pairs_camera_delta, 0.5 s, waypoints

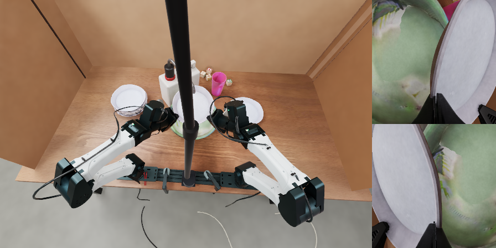R 108 -29 802, -54 -23 81, 61 55 57, 2. L -45 -36 808, 57 -25 79, 58 -56 -59, 4. Camera 878, 1 -49 -87

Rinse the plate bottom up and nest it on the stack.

R: position x=+0 y=-1 z=+0 rotation rx=+0.3 ry=+0.0 rz=+0.1 grip=+13 | L: position x=-1 y=+0 z=+1 rotation rx=-0.4 ry=+0.0 rz=-0.6 grip=-4
